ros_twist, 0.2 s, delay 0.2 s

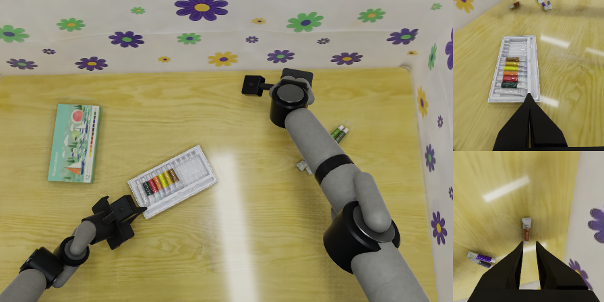R 580 -75 44, 10 -12 -99, 97 -22 13, 23. L 338 268 25, 37 -68 -63, -88 -47 -2, 0. Camera 231 77 1081, 22 0 -97, -1 -100 0

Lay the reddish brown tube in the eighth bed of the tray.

right_twist: {linear: {x: -0.003, y: 0.002, z: 0.000}, angular: {x: 0.00, y: 0.00, z: 0.00}}
right_gripper: {position: 0.025}
left_twist: {linear: {x: 0.000, y: 0.000, z: 0.000}, angular: {x: 0.00, y: 0.00, z: 0.00}}
left_gripper: {position: 0.000}
